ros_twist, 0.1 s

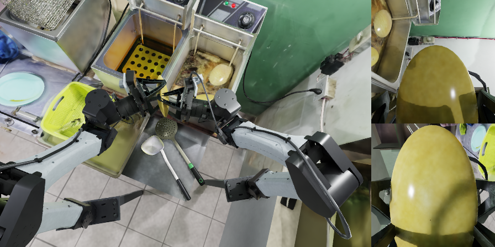R 297 -3 407, 32 95 -2, -2 -1 -100, 65. L 333 -4 404, 35 -94 -4, 5 -2 100, 95. Camera 69 -8 926, 28 -10 -96, -14 -99 6

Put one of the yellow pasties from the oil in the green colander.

right_twist: {linear: {x: 0.000, y: 0.000, z: 0.000}, angular: {x: 0.00, y: 0.00, z: 0.00}}
right_gripper: {position: 0.055}
left_twist: {linear: {x: -0.002, y: -0.005, z: -0.002}, angular: {x: 0.03, y: 0.04, z: -0.07}}
left_gripper: {position: 0.087}
